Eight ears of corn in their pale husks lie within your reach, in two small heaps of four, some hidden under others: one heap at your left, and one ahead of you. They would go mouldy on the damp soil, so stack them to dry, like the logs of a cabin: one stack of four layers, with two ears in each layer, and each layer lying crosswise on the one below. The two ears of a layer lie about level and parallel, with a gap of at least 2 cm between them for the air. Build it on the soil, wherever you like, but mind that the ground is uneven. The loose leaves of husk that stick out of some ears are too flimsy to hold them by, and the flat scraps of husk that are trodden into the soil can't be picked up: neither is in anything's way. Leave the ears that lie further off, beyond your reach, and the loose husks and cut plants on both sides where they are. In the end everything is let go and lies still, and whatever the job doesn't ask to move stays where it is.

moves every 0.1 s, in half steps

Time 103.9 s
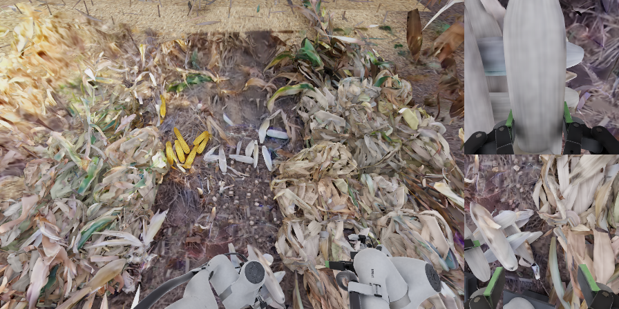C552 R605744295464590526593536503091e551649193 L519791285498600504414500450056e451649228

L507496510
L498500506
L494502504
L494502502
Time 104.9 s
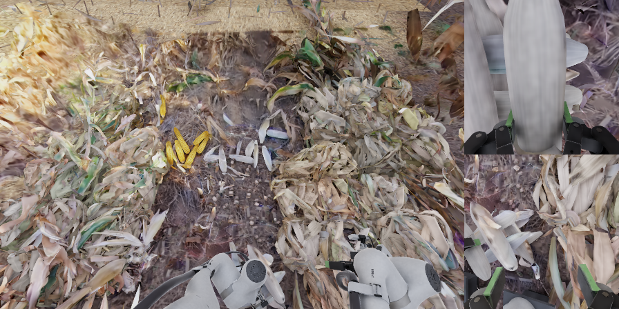C552 R605744295464590526593536503091e551649193 L519791286498600504414500450056e451649229

hold
L496512500
L494526502
L494536502
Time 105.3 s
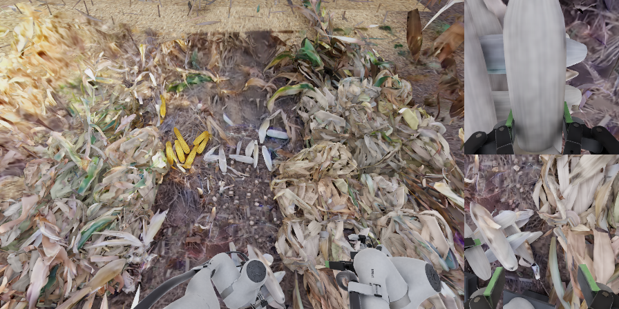C552 R605744295464590526593536503091e551649193 L519792286497600504414499450056e452650229

L496544502
L502542502
L506536504
L506524504
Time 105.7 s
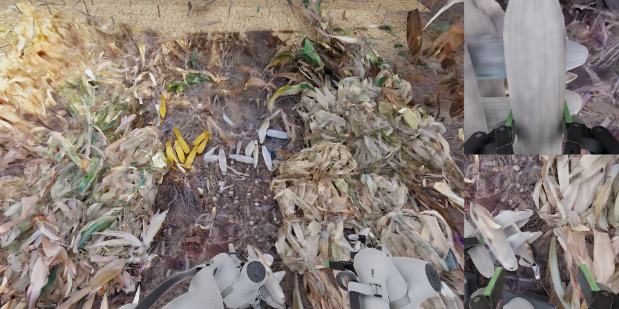C552 R605744295464590526593536503091e551649193 L518797286495600503414497450056e454651232

L506516506
L506510506
L506510506
L506510506502502496531
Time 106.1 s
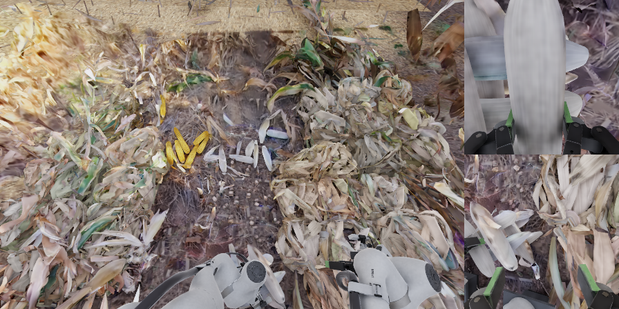C552 R605744295464590526593536503091e551649193 L518797286495600503414498450056e455651233

L506510506502502496531
L504510504502502496531
L500510502500500498523
L496508498500500500513
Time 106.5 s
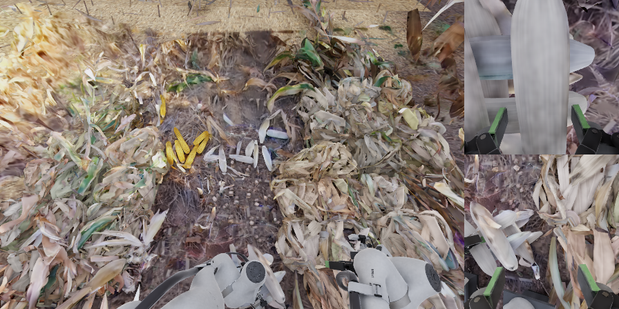C552 R605744295464590526593536503091e551649193 L519798287497600504413500450085e455651233

L494506498
L494502498
L496500498
L496498498
L498498498
L498498496
L498498496
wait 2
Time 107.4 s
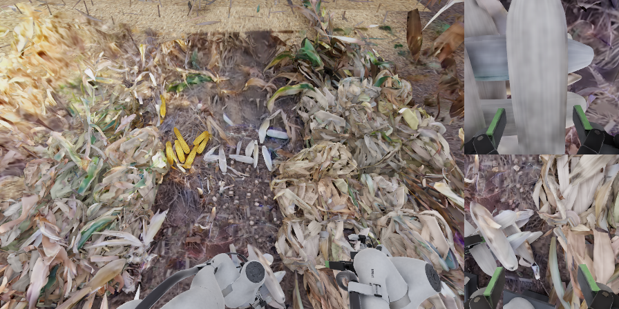C552 R605744295464590526593536503091e551649193 L519798287497600504413499450086e455651233

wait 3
L500476498
L502456498
L500436496
L497422490
L484404493
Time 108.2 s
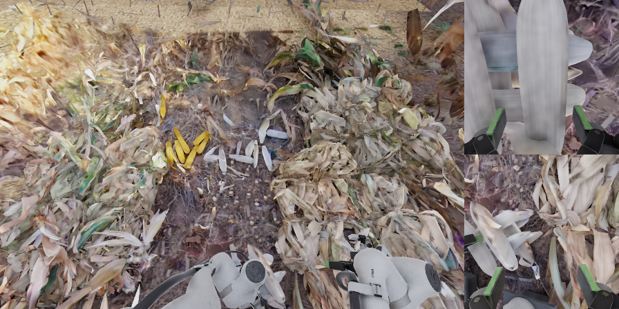C552 R605744295464590526593536503091e551649193 L519791288498600506414501450086e451650229

L470392498
L431388522494502502500
L394386544494502500500
L361398562494502500500
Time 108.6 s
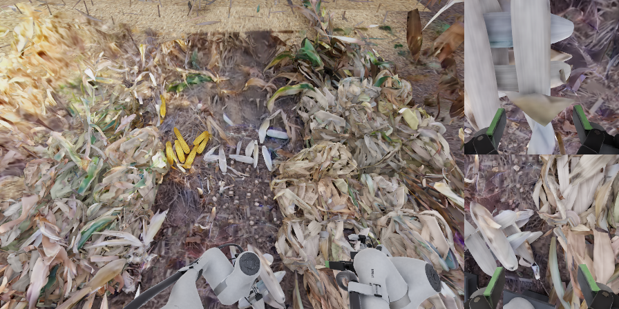C552 R605744295464590526593536503091e551649193 L510776293497600507414501449086e441648219

L342410569494502500500
L345432563494502500500
L355448558
L388480542496504502500
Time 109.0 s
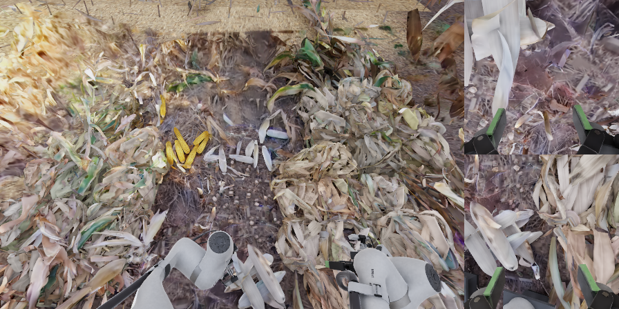C552 R605744295464590526593536503091e551649193 L488766305498600506414502448086e431648212

L417508529496504502500
L455516511494504504500
L478514503496504504500
L492506504
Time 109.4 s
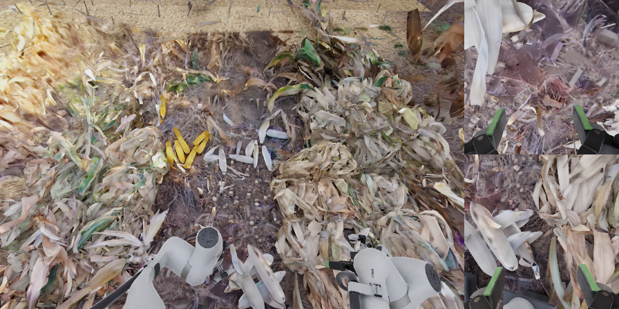C552 R605744295464590526593536503091e551649193 L480767307498600505414501448086e430648211

L496504506
L496504506
L496504506
L496504506
L498502506
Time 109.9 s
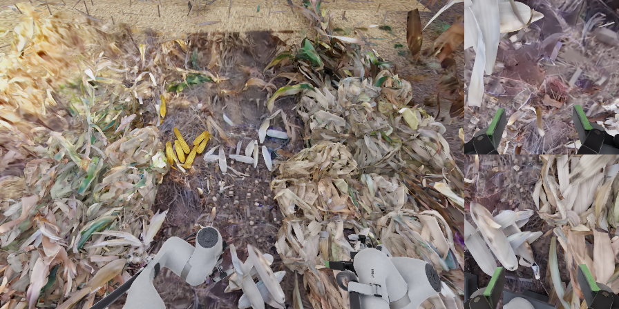C552 R605744295464590526593536503091e551649193 L480767307497600505414500449086e430648211

L500500506
L502498506
L504498506
L502498504
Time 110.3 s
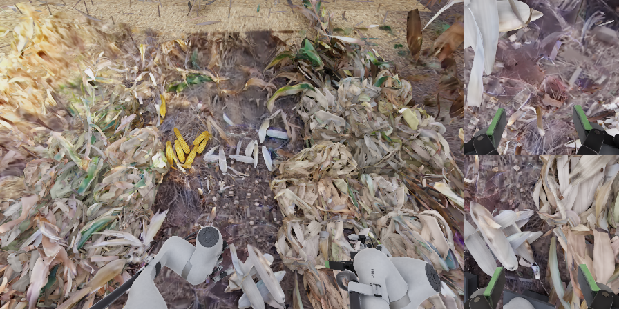C552 R605744295464590526593536503091e551649193 L480767308497600505413500450086e431648212

hold
hold
hold
hold
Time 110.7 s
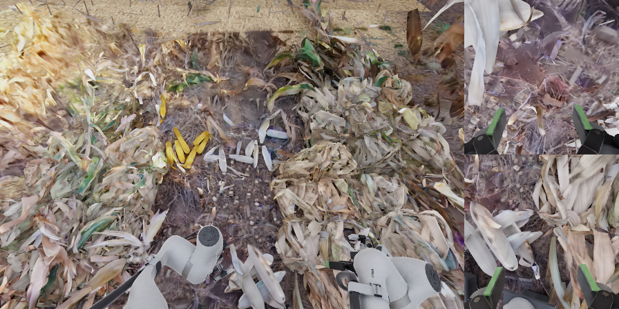C552 R605744295464590526593536503091e551649193 L480767308497600505413500450086e431648212

hold
hold
hold
hold
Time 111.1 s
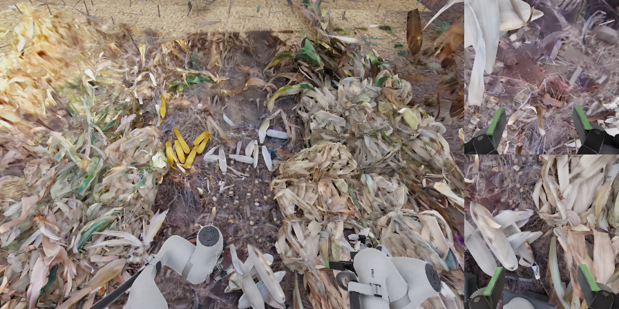C552 R605744295464590526593536503091e551649193 L480767308497600505413500450086e431648212

hold
hold
hold
hold
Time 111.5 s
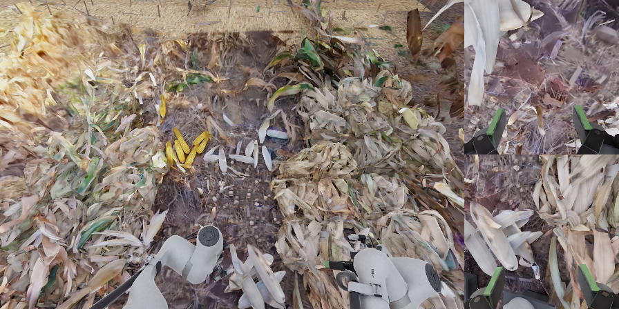C552 R605744295464590526593536503091e551649193 L480767308497600505413500450086e431648212

hold
hold
hold
hold
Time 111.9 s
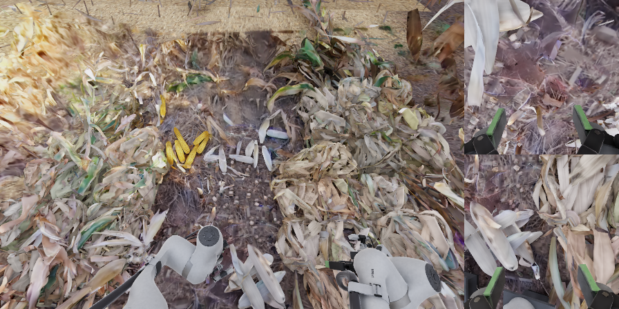C552 R605744295464590526593536503091e551649193 L480767308497600505413499450086e431648212

done
